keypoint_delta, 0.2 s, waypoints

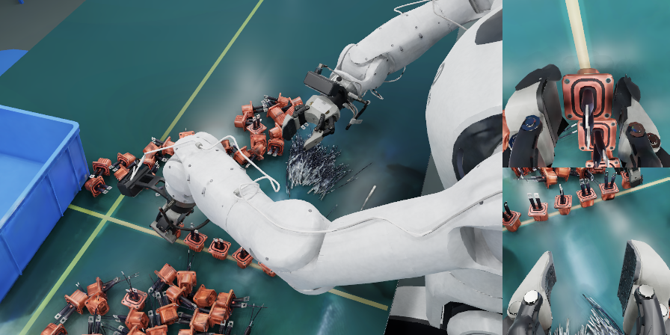R 94 839 893, -65 27 -70, -73 1 68, 54. L -171 956 752, -29 94 18, 52 0 86, 40. Camera 1001, 0 72 70, 100 0 0

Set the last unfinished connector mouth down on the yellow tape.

R500500500503500497496500503 L501500499497500497502500504
